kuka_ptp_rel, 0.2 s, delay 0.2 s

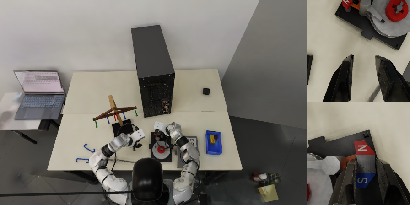R joints -70 -35 49 30 19 40 58, 365 -50 50, 15 52 -84, 96 -29 0, 25. L joints -69 54 -35 -19 -62 85 -24, 281 69 117, 22 -45 -87, -89 -46 2, 29. Camera -83 -37 1147, 53 2 -85, -1 -100 -3

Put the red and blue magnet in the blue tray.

R: PTP_REL {A1 0.00, A2 0.02, A3 0.02, A4 0.11, A5 -0.01, A6 -0.10, A7 -0.01}
R: GRIP(0.0)
L: GRIP(28.0)
